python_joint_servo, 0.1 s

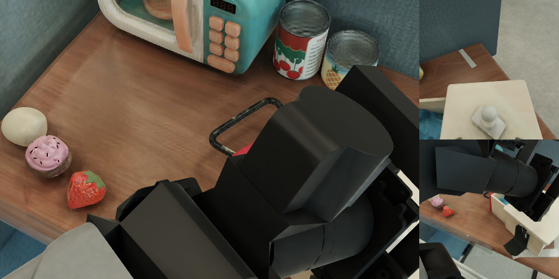R joints -24 47 29 -17 5 2, 238 -122 138, 71 -42 -56, -50 -87 2, 63. Camera -14 -110 609, 49 26 -83, 48 -88 0
arm.servo_j([-0.427, 0.814, 0.510, -0.292, 0.087, 0.040])
arm.gripper.move(0.063)

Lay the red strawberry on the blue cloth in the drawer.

arm.servo_j([-0.331, 0.736, 0.605, -0.439, 0.061, -0.038])
arm.gripper.move(0.062)
